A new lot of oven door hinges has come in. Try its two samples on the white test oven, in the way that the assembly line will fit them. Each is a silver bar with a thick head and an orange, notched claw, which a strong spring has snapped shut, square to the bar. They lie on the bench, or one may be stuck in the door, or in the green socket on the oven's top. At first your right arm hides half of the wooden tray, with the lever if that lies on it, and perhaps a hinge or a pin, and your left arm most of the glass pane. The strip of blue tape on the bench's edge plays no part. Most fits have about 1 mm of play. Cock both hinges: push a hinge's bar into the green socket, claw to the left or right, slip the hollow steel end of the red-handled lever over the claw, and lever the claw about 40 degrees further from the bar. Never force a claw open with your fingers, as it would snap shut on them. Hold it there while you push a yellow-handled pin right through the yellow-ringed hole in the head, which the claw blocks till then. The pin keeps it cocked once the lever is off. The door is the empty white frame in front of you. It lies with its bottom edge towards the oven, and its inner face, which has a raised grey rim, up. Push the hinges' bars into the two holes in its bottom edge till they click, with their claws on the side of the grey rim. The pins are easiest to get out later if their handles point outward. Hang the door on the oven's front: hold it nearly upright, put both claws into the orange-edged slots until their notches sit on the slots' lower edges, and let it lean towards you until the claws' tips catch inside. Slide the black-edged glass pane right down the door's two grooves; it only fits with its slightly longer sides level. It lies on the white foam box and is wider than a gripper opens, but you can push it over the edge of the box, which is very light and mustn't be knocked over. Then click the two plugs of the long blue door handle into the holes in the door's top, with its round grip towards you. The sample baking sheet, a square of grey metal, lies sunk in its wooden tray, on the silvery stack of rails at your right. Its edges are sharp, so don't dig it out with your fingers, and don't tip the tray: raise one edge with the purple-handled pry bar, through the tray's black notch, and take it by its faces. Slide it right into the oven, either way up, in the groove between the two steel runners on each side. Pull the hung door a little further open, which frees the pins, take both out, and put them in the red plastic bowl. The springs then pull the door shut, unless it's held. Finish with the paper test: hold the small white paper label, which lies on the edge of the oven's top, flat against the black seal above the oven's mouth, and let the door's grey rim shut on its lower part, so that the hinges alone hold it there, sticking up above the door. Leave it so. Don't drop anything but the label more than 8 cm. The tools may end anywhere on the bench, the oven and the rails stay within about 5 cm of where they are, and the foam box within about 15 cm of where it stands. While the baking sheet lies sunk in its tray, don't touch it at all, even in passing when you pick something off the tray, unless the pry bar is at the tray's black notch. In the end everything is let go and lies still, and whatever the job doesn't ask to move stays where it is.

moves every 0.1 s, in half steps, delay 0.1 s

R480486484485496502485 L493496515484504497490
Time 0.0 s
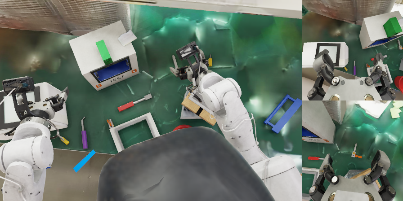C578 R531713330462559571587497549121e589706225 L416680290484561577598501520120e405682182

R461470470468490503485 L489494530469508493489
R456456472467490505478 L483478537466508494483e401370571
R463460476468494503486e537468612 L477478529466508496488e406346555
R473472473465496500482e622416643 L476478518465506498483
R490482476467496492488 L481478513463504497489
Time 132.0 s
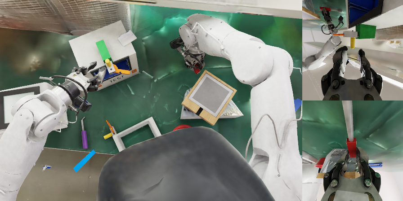C578 R550748333514597478583501556021e569637294 L458682311557543570422500563030e393664193

R535540515499512496490
R529532509499508498490
R518526503
R512522502
R509520498
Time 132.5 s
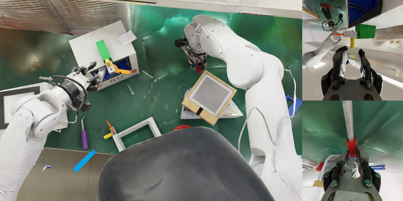C578 R554756336512597477586501551021e568645293 L458682311557543570422500563030e393665193

R509516498
R509516498 Le506510500
R509514498 Le506512500
R509514498
R509512498
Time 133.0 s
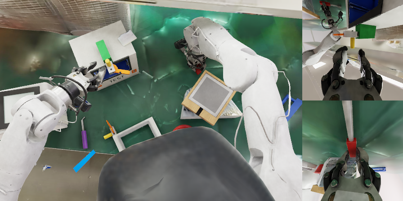C578 R554760336512597477586501551021e567650293 L458682311557543570422500563030e394666193

R509508498
R509504498
R508502500
R509500498
R509500498
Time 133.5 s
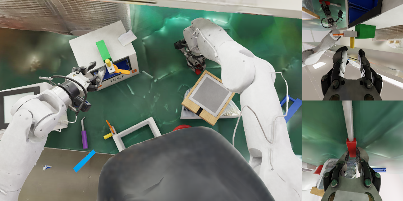C578 R554761336512597477586501551021e566651292 L458682311556543570422500563030e394666193

R509500498
R510500501
R508500500
R506500502
hold
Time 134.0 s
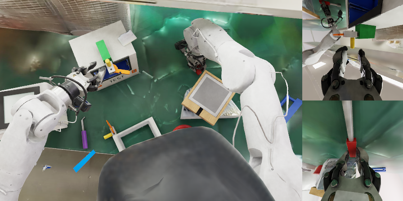C578 R555761336513596477586500551021e566651292 L458682311557543570422500563030e394666193

hold
hold
hold
R499500498500502500520 L510522482496504507500
R498500499500502500520 L517546463492508512500
R500500500500500500517 L521560452488510513500
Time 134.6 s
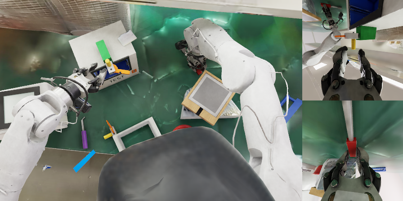C578 R555761336514596477587500550030e566651292 L460685309556546569423499564030e394666193

L511538470491506510500
R498498499 L513536471493508510500
R498496499 L517546463492510512500
R499494502 L522560454488510513500
R501496502 L513538471491506508500
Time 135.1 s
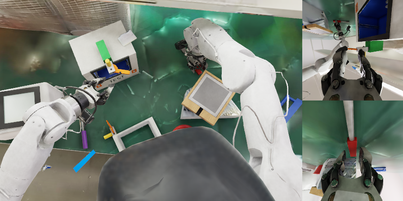C578 R555760336513596477586500550040e567650293 L465698299556558559429496571030e393666191

R494476505499502502500 L514538473491506508500
R489452507499502504500 L519550466490508512500
R483438514500502506500 L528560456488512513500
R489460509 L519536470494508507500
R479480494497504511500 L519534472494508507500
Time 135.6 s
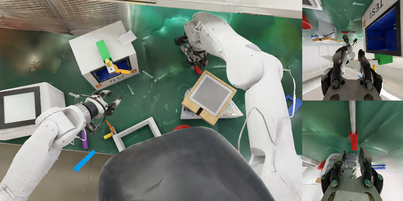C578 R553752337511597476587502550040e568645293 L468708292554567551434496575030e394667191

R466486479494506519500 L523548465490510512500
R460482480493506523500 L532558457488512513500
R474486488495504515500 L523536473492508506500
R472488488495504515500 L521536473491506508500
R462484482496506522500 L521548466490508512500
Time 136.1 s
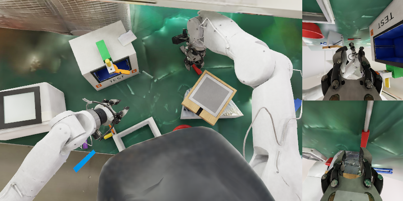C578 R546749333496596472587517546040e573641294 L473719284551575542440496580030e396670192

R456478480494506525500 L530556457488512513500
R472484488495504515500 L519536472491508508500
R472482489495504515500e528502498 L519536472491508508500e515520505
R461476484496506522500e535500496 L521548466490508512500e519524508
R454474480494508527500 L532558457488510511500
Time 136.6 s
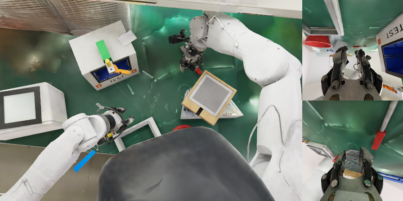C578 R537745330479592468585533541040e578639293 L478730276546583532447497585030e399674194

R471482487495506517500 L519538472491506508500
R473480492495506515496 L517538472491508508500
R464472487496506522500 L520548468490510512500
R457466485494506525500 L527558458488510513500
R473478492497504516500 L519536472491506508500
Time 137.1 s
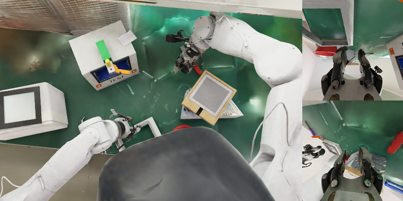C578 R528739326460585466579551534037e584639292 L483742268540589521454499589030e403678197

R467470492496506520500 L508514488
R454456486493508529500
R464464489495506524500
R466462490493506523500
R455450489491508531500e530516490
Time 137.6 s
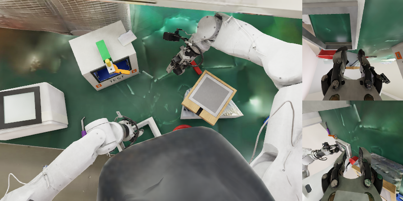C578 R519731323443574465569567527037e590639291 L485745266538591518456501590030e405680198

R467462490495506524500e526516491
R467462490495506524500
R457450489491506531500
R469460493493504523500
R471464491493504523500
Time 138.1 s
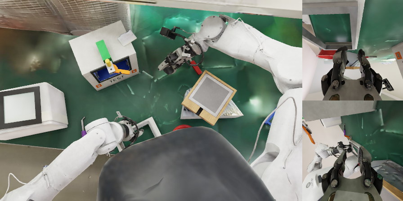C578 R509719321425556464552583519037e595642290 L485745266538591518456501590030e405679198

R459450492493506531500
R469464493493504523500
R465468492493504523500e506524495
R452458492491506529500e502530494
R460464494493506523500
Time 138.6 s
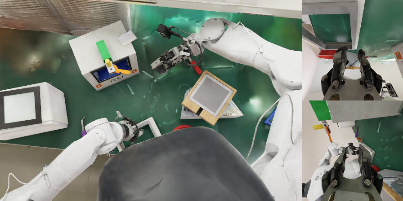C578 R500709319413535465533594512037e596646289 L485745266538591518456501590030e405679198

R458468494493504523500
R450464493494504525500
R452468492493504523500
R475482494496504513500
R478488496497502510500
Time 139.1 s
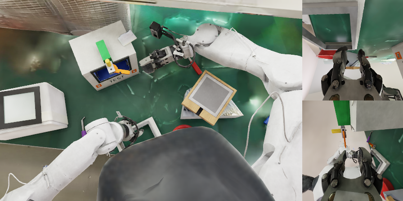C578 R489700318407515468514599506037e593651289 L485745266538591518456501590030e405679198

R476486497497502511500
R474484496497502511500
R480488498497502510500
R484490499498502508500
R486492498498502506500
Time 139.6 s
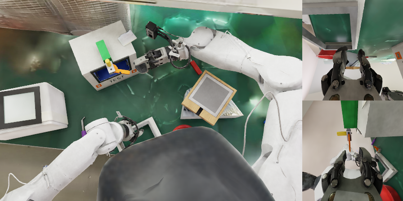C578 R484697317405506469505600504037e591653289 L485745266538591518456501590030e405679198

R488492498498502506500e499516498
R486492498498502506500e497516497
R488494498498502506500
R489494497498500506500
R492496498
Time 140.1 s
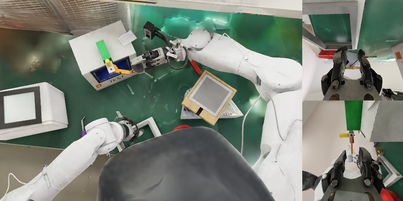C578 R480695317404500471500600502037e590655288 L485745266538591518456501590030e405680198

hold
hold
hold
R475498493 L508518507
R454498486 L513536512
R463498485 L512530508
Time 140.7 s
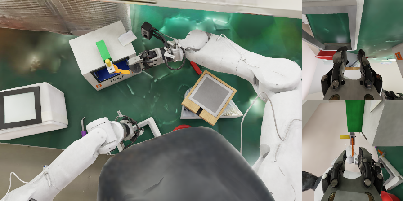C578 R476695316404500471499600502037e588656289 L486748267538591518456500590030e406681199

R471500487 L510526503
R469502491 L511526503
R468500488 L512526502
R483502493 L507516498
R487502496 L502508499
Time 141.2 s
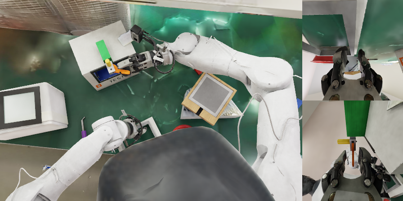C578 R469694314404499471499600502037e584657290 L488753268538591518455501590030e409683201

R485502495
R483502493
R487502496
R489502497e499510498
R489502497e499510498
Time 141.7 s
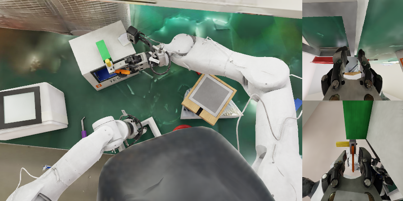C578 R466694312404500470499600502037e582657290 L488754268538591518456501590030e409683201

R488500498
R492502500
R496502499500502500463 L500500500502500501470
R500502500500502500463 L500500500502500501470
R501500498500500500477 L501498498500498500482
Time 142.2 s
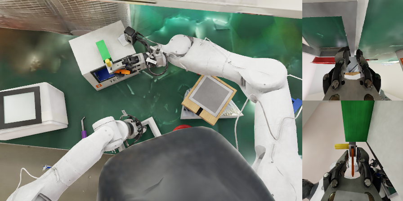C578 R464695312404499471499600502019e581658290 L489754268538591518456500590012e409683201

R500500500500500500482 L500498500500498500489
R500500500500500500482 L500500500500500500489
R500500500500500500482 L499500502500500500489
L499498502
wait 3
R509498484498498499490
R516498467496496501490
R524498449
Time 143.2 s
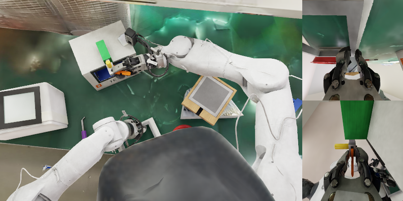C578 R465694310405499470499600501019e583658289 L489754268538591518455501590012e409683201

R529498438
R522498454
R517502463504496499490
R521504458511496497490
R519510464522490496490e525498493 L501500496
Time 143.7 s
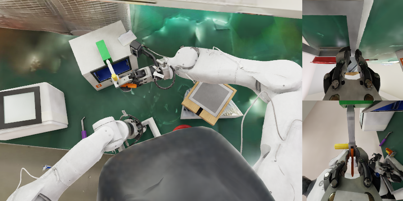C578 R470695298405500468499600502019e591656288 L489754268538591518455500589012e409683201

R515512479531486495490e511498497 L502500494
R511514493535486496490 L502502494
R512516495535486496490 L502502494
R511518497534486498490 L501502496
R510518495536484498490 L501502496
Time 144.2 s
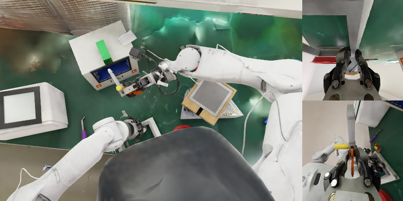C578 R475700292411516457501594534019e594654288 L489753268538591519455500589012e409683200

R507520496537484496490 L501502496
R506518500536484498490 L501502496
R506520502536484498490 L501502496
R504522501536484498490
R501522502534482500490e491502503
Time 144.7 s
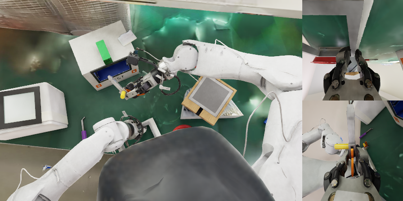C578 R477706291418532453497580560019e592651289 L489754268538591519455500589012e409683200

R501522502534482500490e489506501
R500524506534482500490
R499524504533480502490
R498524508535480502490
R497526510533482502490
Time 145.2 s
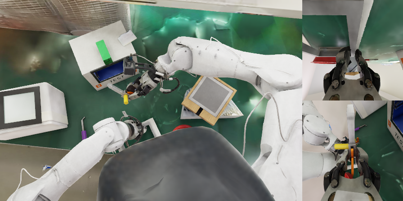C578 R478714292427548451485558580019e589651290 L489754267538591519455500589012e409683200

R497524511533480502490
R496526513533480502490
R495524515532480503490e488516498
R498524514532478503490e488520498
R498526514530478505490
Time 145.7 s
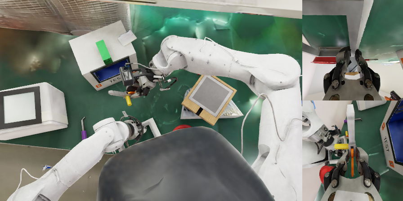C578 R479722295436562455468531589019e585653291 L489754267538591519455500589012e409683200

R498526514530478505490
R502526515530478505490
R504524516528476504490
R504524516529476502490
R504522516529476502490
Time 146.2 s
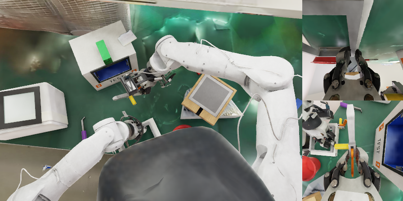C578 R480729299443573461448505585019e582655290 L489754267538591519455500589012e409683200

R505520512527474502490e483486507
R505522512527472502490e481478509
R508522515527470500490
R509522513526470497490
R508522509522470496490
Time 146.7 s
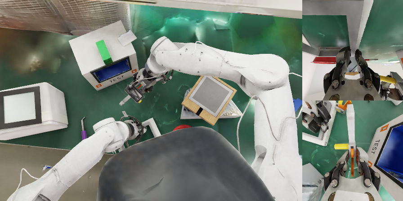C578 R483736303453582468426483565019e578653292 L489754267538591519455500589012e409683200

R505520504522470496490e468466509
R505520504520468496490e461458511
R510520507523466492490
R508520509521466494490
R504518501517466493490
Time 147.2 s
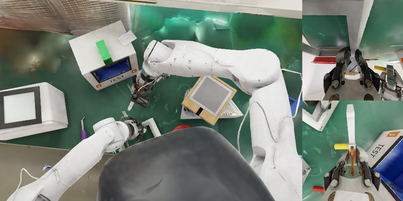C578 R485742304466590472410478537019e570647293 L489754267538591519455500589012e409683200

R502518499517466491490e447464503
R501516498517464491490e442460499
R506516502518464489490
R504518501516466490490
R501518498514464489490
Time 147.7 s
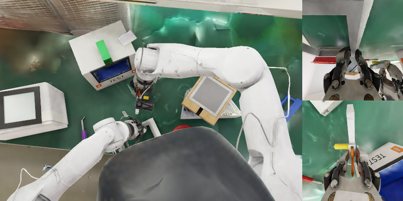C578 R486747303482596478402483504019e558641292 L489754267538591519455500589012e409683200

R501516498514464489490
R499512498514464489490e444480485
R499512498512464489490e443482483
R498512501514462488490
R498512501514464488490
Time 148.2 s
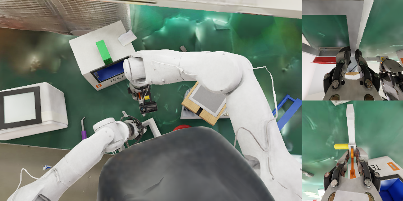C578 R486751302496599484404492473019e547639290 L489754267538591519455500589012e409683200

R499516496509476492490
R501520498503488497490
R502522499501494496490
R501518496
R499514496501496498490
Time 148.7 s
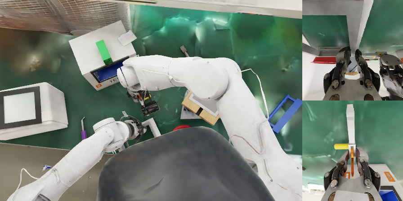C578 R486756301504599490409499458019e540640287 L489754267538591519455500589012e409683200

R501512498
R501512496502496501490
R501514496502496499490
R503512497
R501506498
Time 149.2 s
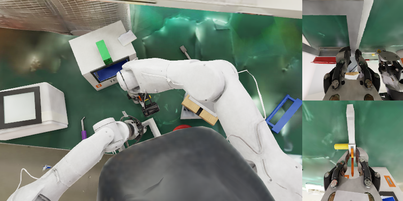C578 R486759301505600491410501456019e539642286 L489754267538591519455500589012e409683200

hold
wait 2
R504498495
R509498492499502502490
R512498489
R510496486500504500490
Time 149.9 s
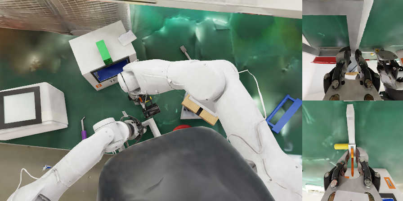C578 R487759300505600491410500456019e540642287 L489754267538591519455500589012e409683200

R508496480
R509498478
R515498471
R517498463
R519498458
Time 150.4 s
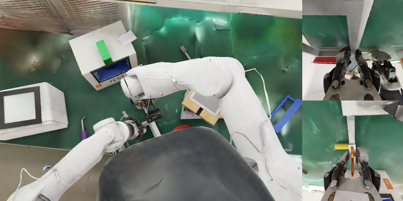C578 R491759293505600492409501458019e543640289 L489754267538591518455500590012e409683200

R517498463
R513498471
R511498476
R510498482e498484499
R507498485e494482498
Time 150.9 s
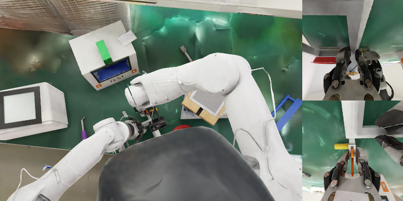C578 R494759286504599491409500458019e546639290 L489754267538591518455500590012e409683200

R507498490
R509498484498502499490
R510500480
R511500478 L497500503
R508500480e490488497 L496500505
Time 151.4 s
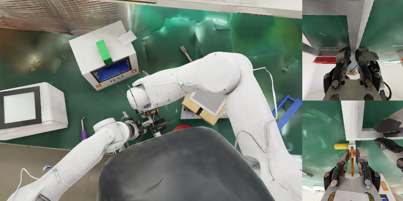C578 R495758285503600493409500459019e546637290 L490754267538591518456501590012e409683200

R508500480e489488497 L496500505
R505500485 L494500505
R504500487 L496500505
R504502487 L494500505
R504502487 L494500505
R502500488 L494500505
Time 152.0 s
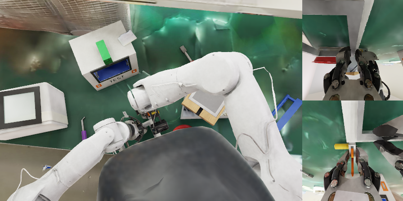C578 R496758283504600491409500459019e545635289 L490754267538591518456501590012e409683200

R500500494 L497500503
hold
hold
R499500498500500500514
R499500498500500500514
R501500498500500500512
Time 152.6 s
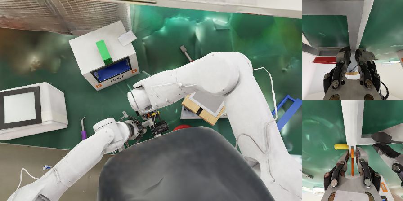C578 R495758282504599491409500459029e545635289 L489754267538591518455501589012e409683200

R503502503
R503502505
R503502505
R503502505
R501500502
hold
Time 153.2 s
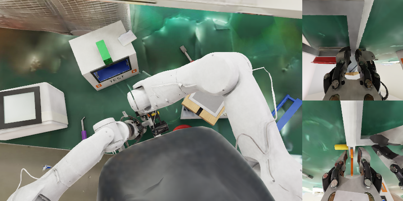C578 R496758282504599491409500459031e545635289 L489754267538591518455500589012e409683200

R503468505
R505440510
R498432514
R502432520e514434496 L501496502
R513428521e519428493 L497490511498504499490
R517428526 L494486519
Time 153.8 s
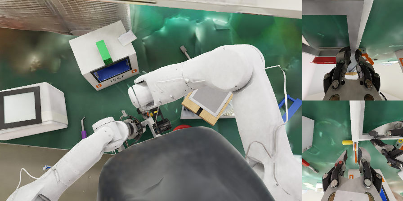C578 R499744284505599490409501459031e549624289 L488753269537591518456501590012e409683202

R518454545 L485490542501506498490
R518478564 L477496556499508498490
R518490566 L471496560500506500490
R504500562 L478496552
R495508557 L487498542501504498490
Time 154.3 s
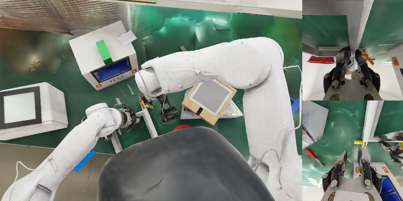C578 R504739294505599490409500459031e553617289 L482752279538591516460501592012e410680207

R493512552 L489498536501506498490
R492510539 L493496529
R490508533 L495496524
R492504527 L499496518499502496490
R492502519 L503498511
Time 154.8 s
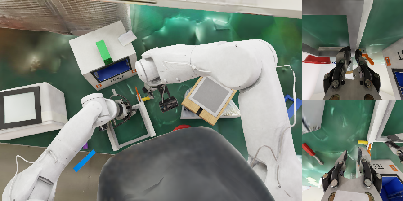C578 R504742304505599490409500459032e552621290 L478752287538591515463501593012e411679212

R493498510 L503500509
R493496504 L504502507501504498490
R493496504 L503504509
R493496504 L502504509
R493496504 L503504509
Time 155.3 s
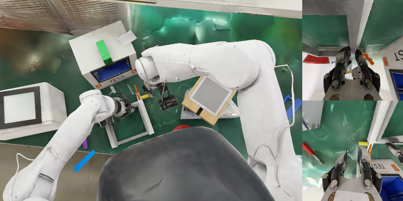C578 R504742305505599490409501459032e551622290 L477753289539591514464501593012e412679213

R495496503 L503504509
R495496503 L505502504
R498498501 L506500500
L507500498
L507500498
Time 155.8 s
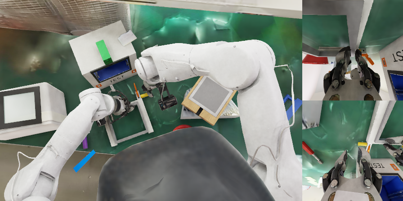C578 R503742305504599491409500459032e551621290 L476754291539591514464501593012e413679214

L509500498
L509500498
L507500498
L503500497
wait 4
L500500500500500500521
L500500500500500500521
L498500499499500502517
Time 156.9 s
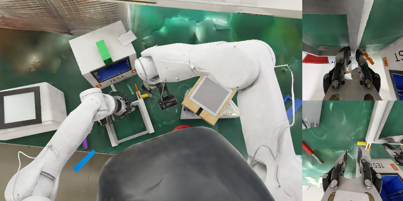C578 R503742305504599491409500459032e551621290 L477754291540590514465501594022e413679215

hold
hold
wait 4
L485468493502502501500
L471436487
L467444484509510511500
